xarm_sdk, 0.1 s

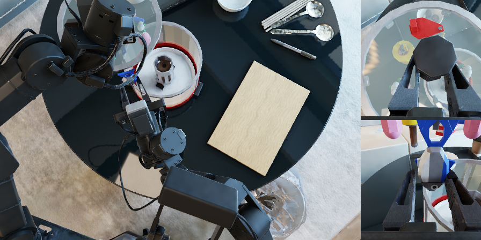R 395 197 227, 78 63 0, 63 -78 0, 32. L 472 254 382, 71 34 -62, 42 -91 -1, 26. Camera 239 19 960, 15 6 -99, 34 -94 0
right.set_servo_cartesian([394.7, 197.2, 227.0, -94.6, -89.7, -46.2])
right.set_gripper_position(265)
left.set_servo_cartesian([472.2, 254.4, 381.5, -179.0, -51.5, 24.1])
left.set_gripper_position(216)

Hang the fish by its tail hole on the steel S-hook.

right.set_servo_cartesian([396.3, 198.2, 231.8, -88.1, -89.6, -52.8])
right.set_gripper_position(232)
left.set_servo_cartesian([472.2, 254.3, 381.4, -179.0, -51.5, 24.3])
left.set_gripper_position(0)
